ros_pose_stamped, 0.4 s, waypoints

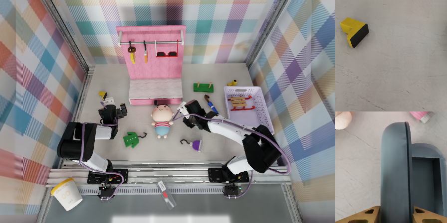R 298 -118 84, 54 18 -82, 65 -71 27, 20. L 377 317 71, 87 22 -45, 25 -97 2, 93. Camera -161 1 954, 50 0 -87, -1 -100 -1
right_pose: {position: {x: 0.2976, y: -0.1178, z: 0.0842}, orientation: {x: 0.874, y: 0.381, z: 0.300, w: 0.025}}
right_gripper: {position: 0.0197}
left_pose: {position: {x: 0.3772, y: 0.3171, z: 0.0712}, orientation: {x: -0.844, y: -0.113, z: -0.521, w: 0.057}}
left_gripper: {position: 0.0930}

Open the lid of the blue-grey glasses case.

right_pose: {position: {x: 0.3039, y: -0.1178, z: 0.0956}, orientation: {x: 0.872, y: 0.366, z: 0.323, w: 0.031}}
right_gripper: {position: 0.0168}
left_pose: {position: {x: 0.3773, y: 0.3172, z: 0.0715}, orientation: {x: -0.844, y: -0.114, z: -0.522, w: 0.058}}
